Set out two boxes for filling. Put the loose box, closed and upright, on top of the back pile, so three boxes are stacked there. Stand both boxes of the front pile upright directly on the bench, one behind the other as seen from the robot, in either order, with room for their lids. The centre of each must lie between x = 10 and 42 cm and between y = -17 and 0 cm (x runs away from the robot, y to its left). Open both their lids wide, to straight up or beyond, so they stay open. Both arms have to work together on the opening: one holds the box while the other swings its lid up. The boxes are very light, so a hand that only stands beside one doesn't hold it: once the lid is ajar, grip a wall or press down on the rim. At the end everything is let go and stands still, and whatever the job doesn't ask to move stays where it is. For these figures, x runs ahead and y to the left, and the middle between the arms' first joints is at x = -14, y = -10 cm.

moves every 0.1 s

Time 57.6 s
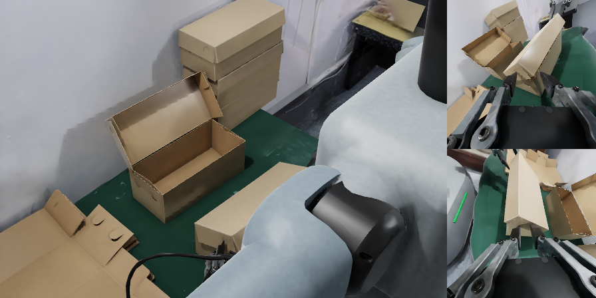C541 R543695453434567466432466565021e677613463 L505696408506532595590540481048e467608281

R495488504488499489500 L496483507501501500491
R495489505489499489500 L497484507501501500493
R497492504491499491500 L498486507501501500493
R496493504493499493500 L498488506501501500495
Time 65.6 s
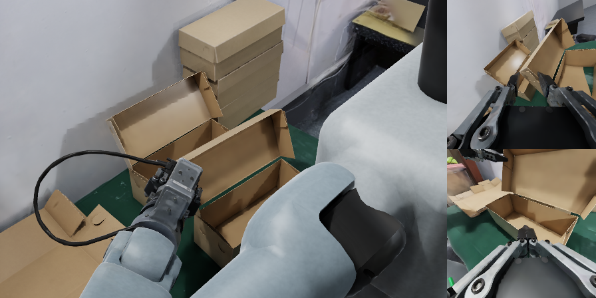C541 R531700440410543508509499600001e684636419 L482673434512531594588540476037e467610281

R509494500500500498508 L496492477
R514488507500500498526 L492493469499500501519
R516483513500500500521 L491493467499500500519
R513484513501499500515 L492495473499500500513
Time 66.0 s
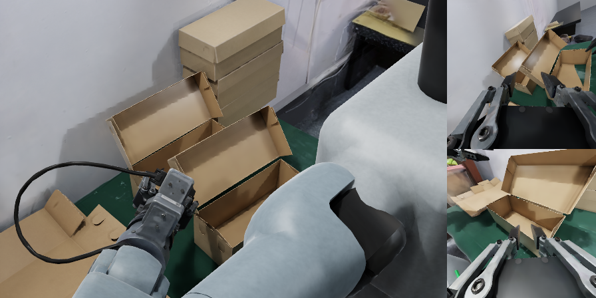C541 R537697443411545508509500600026e686628419 L479669423512530595588541476053e473594278

R517488517501499500528 L493498479499500500519
R521487522501500500525 L493497482499500499516
R516494518501500499517 L494500487499499500511
R515494517501500500529 L494499489499499500518
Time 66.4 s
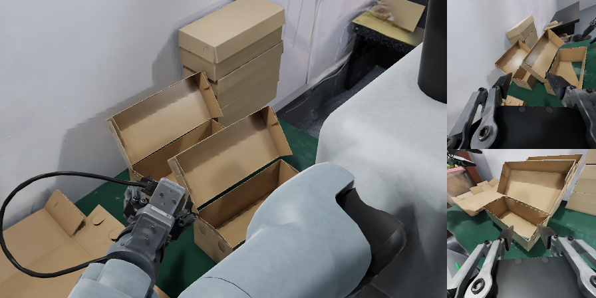C541 R543692450411545508508500600056e688618418 L477667417512531594588540476072e477585277

R516492518501500500525 L494497488500500500516
R518494519501500499517 L493498488500500500511
R510496512 L496501492
R508497511501501500525 L497500493499500500516
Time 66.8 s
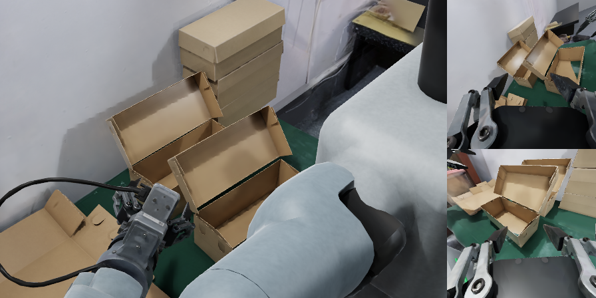C541 R548690455411545508508500600080e688613416 L475666413512531594588540476088e479581277

R508496509501501500525e499496491 L497499493499500500516
R509497509501500500517 L496499494499499500511
R507497508501500500505 L497500495
R506497508 L499500495
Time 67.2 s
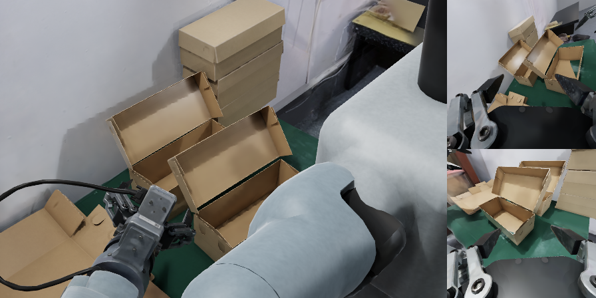C541 R551689458411546508509499600101e688612413 L474665411512531594588540476101e481579277

R504497505 L499500496
R504498505 L498500496e505503495
R504498504 L498500497e505505494
R503498504e499503493 L498500497
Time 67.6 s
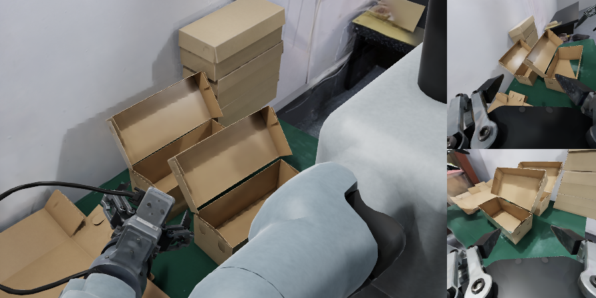C541 R553689460411546508509499600101e688611412 L474665410512531594588540476101e482579276

R503498504e499504492 L499500497
R502498505 L499500498
R501499503
hold
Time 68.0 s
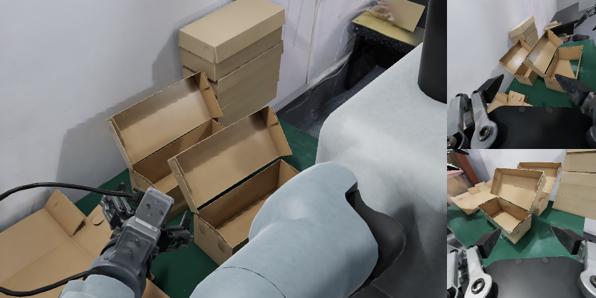C541 R553688461411545508509499600101e688612411 L474665410512531594588540476101e483578276

hold
hold
hold
hold
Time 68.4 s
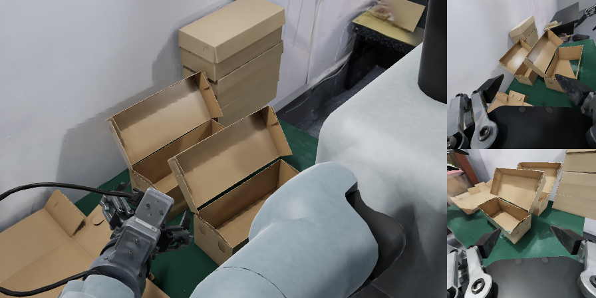C541 R553688461411545508509499600101e688612410 L473665410512531594588540476101e483578276

hold
hold
hold
hold
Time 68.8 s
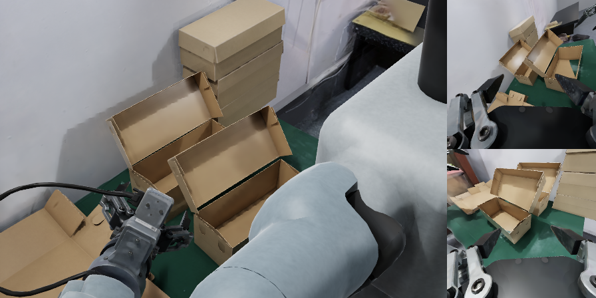C541 R553688461411545508509499600101e688612410 L473665410512531594588540476101e483578276

hold
hold
hold
hold
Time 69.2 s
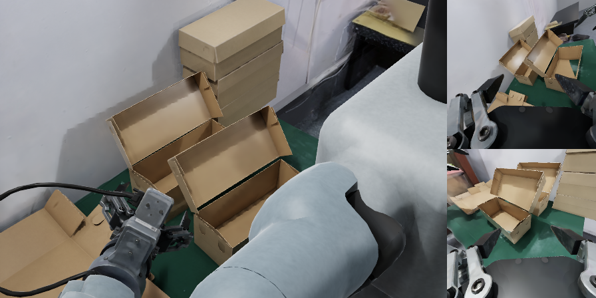C541 R553688461411545508509499600101e688612410 L473665409512531594588540476101e483578276

done
